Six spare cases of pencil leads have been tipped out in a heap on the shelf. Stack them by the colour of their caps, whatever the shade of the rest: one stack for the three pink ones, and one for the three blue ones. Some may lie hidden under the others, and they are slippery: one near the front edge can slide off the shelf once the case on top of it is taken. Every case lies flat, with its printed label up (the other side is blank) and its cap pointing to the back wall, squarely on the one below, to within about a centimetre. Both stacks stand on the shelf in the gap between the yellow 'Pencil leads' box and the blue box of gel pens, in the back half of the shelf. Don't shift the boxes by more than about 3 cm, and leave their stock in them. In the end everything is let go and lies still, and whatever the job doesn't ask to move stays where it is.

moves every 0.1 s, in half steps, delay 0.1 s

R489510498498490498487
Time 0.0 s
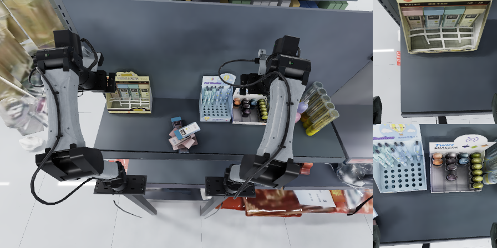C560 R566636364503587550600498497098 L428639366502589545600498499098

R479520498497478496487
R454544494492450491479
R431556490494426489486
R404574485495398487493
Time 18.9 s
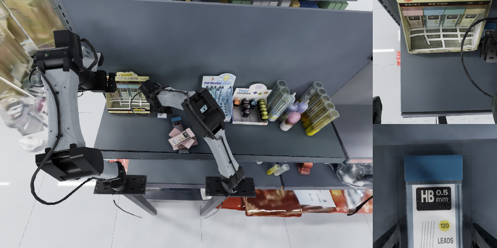C560 R475710392500590543600501498062 L428639366502589545600498499098

hold
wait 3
R502492498500500502500
R500482500
R501460496503502507500
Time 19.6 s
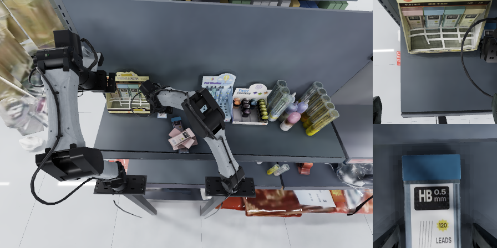C560 R475710392501590543600500498063 L428639366502589545600498499098

R502438491506504511500
R516420466505520517507
R528412442504534520507
R549428403495558519505
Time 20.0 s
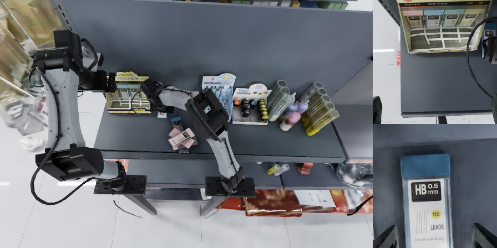C560 R478702388500590545599505491069 L428639366502589545600498499098

R562448374489574518500
R578470349486590515500
R592480340486600511500
R592482351491600506500
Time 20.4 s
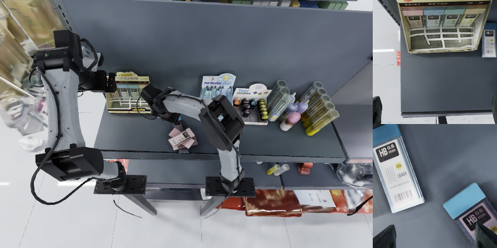C560 R487695367508592539589511456070 L428639366502589545600498499098

R588480363496596503500
R574484397500578500500
R564488419502564498500
R546490453502542498500
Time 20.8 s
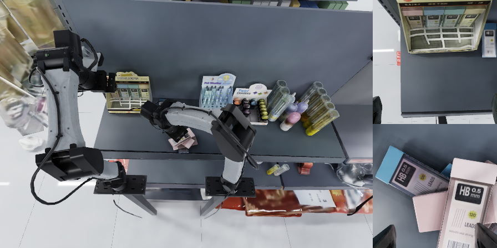C560 R495693350519593532566512426070 L428639366502589545600498499098

R534492473501526496500
R524494485501514496500
R521494490501508496500
R519494490499504496500
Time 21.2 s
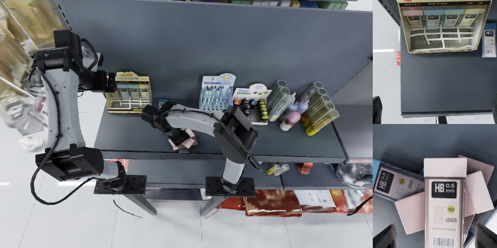C560 R498693347522593530558513419070 L428639366502589545600498499098

R517494491
R515494491
R509496494
R506498497
